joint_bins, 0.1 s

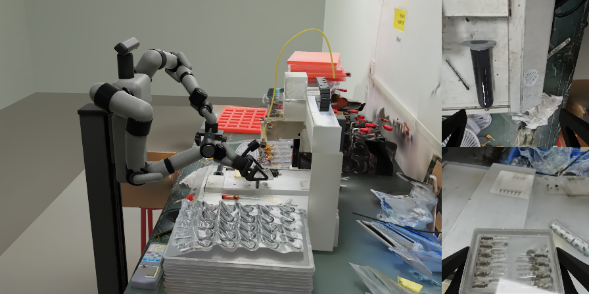R joints 20 -4 -24 -128 -19 52 -3, 518 -26 232, 87 19 -46, 22 -97 1, 81. L joints -53 73 -76 -142 -6 59 -58, 285 174 243, -5 -1 -100, -100 0 5, 89. Camera 532 -1752 972, -10 93 -34, 99 10 0

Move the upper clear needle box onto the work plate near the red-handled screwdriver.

131 132 127 123 128 128 127 113 128 128 128 128 128 128 128 252
